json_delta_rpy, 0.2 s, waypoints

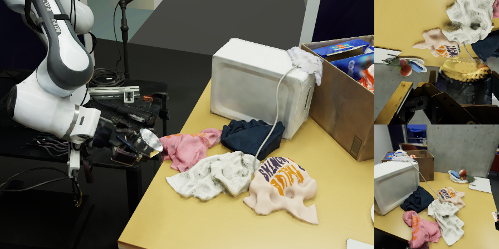R 418 -442 250, 74 36 -56, -40 92 7, 70. Camera 646 -1210 876, -12 82 -57, 99 16 2

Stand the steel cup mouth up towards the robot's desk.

{"arm": {"position": {"x": -0.1, "y": -1.2, "z": -7.9}, "rotation": {"roll": -0.7, "pitch": -0.6, "yaw": -0.9}, "grip": 0.34}}
